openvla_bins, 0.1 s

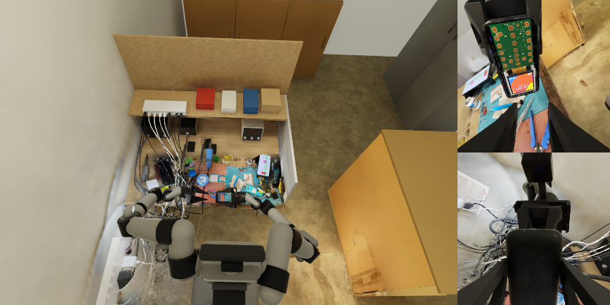R -50 225 1257, -100 0 0, 0 -100 1, 48. L -118 226 1286, 94 23 26, -25 97 5, 28. Camera 1369, 3 -51 -86

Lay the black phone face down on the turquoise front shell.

127 122 136 121 147 123 102 123 126 129 131 113 140 50
